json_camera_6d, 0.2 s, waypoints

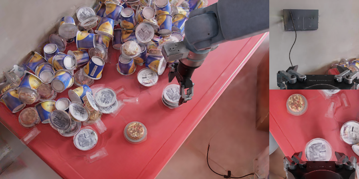R 130 12 959, -13 54 83, -29 -82 49, 88. L -400 188 656, -57 -53 63, 80 -51 30, 104. Camera 892, 0 -51 -86
{"right": {"position": [0.130, 0.012, 0.959], "rotation": [-0.948, 0.180, -0.262, -0.292, -0.822, 0.489], "gripper": 0.088}, "left": {"position": [-0.400, 0.188, 0.656], "rotation": [-0.165, -0.680, -0.715, 0.805, -0.512, 0.301], "gripper": 0.104}}

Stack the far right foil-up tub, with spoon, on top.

{"right": {"position": [0.129, 0.011, 0.958], "rotation": [-0.949, 0.178, -0.261, -0.289, -0.824, 0.488], "gripper": 0.088}, "left": {"position": [-0.400, 0.188, 0.656], "rotation": [-0.165, -0.680, -0.715, 0.805, -0.512, 0.301], "gripper": 0.104}}
